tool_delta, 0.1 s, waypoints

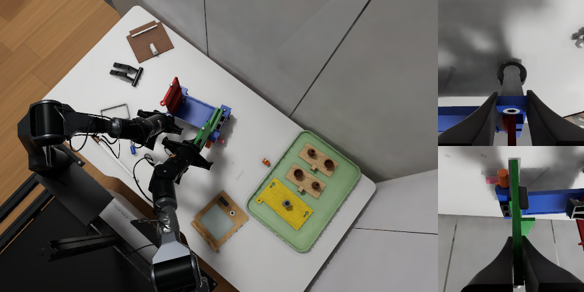R -72 1016 233, 35 71 61, -87 0 49, 8. L -184 1131 349, 21 87 45, -90 0 43, 30. Camera 1191, 0 98 22, 100 0 0

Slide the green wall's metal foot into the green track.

R498495504500500499492 L502497499502500506470
